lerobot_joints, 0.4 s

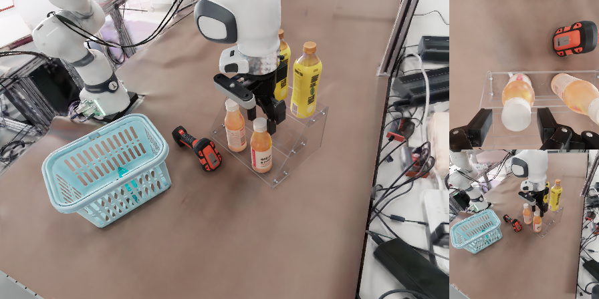R joints -5 29 -4 -90 2 119 109, 682 -98 194, 0 0 -100, -89 46 0, 56. Camera 867 -620 748, -34 56 -76, 91 39 -12
{"j1.pos": -4.7, "j2.pos": 28.9, "j3.pos": -4.2, "j4.pos": -90.0, "j5.pos": 2.4, "j6.pos": 118.9, "j7.pos": 108.6, "grip.pos": 88}

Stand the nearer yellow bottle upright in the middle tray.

{"j1.pos": -4.6, "j2.pos": 28.1, "j3.pos": -4.3, "j4.pos": -89.7, "j5.pos": 2.3, "j6.pos": 117.7, "j7.pos": 108.8, "grip.pos": 100}
